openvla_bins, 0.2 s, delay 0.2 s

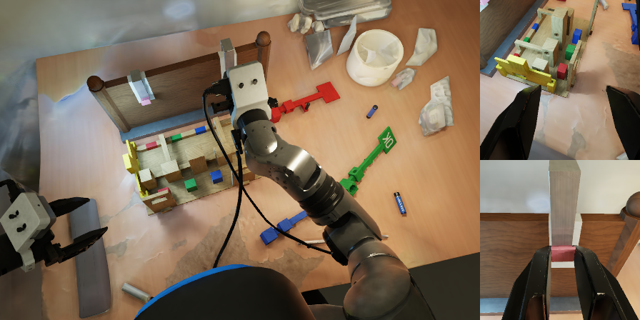R -13 -144 612, -30 -79 54, 95 -29 10, 16. L -223 85 538, 68 -30 67, 62 73 -30, 52. Camera 687, 0 -34 -94

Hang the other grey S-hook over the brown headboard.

129 128 129 127 127 129 0 128 128 128 128 128 128 162
